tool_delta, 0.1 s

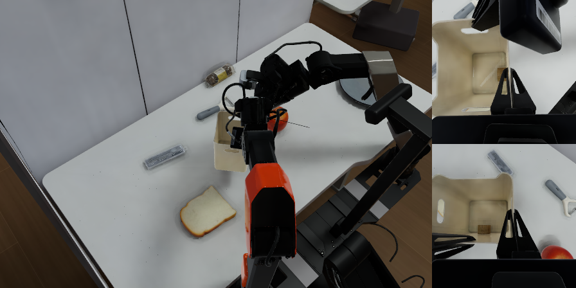R 65 791 720, -73 68 5, 11 4 99, 2. L 94 807 647, 7 75 66, 99 4 -15, 3. Camera 978, 0 79 62, 100 0 0

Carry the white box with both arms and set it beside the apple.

R487508486500500501498 L506519505500500500497
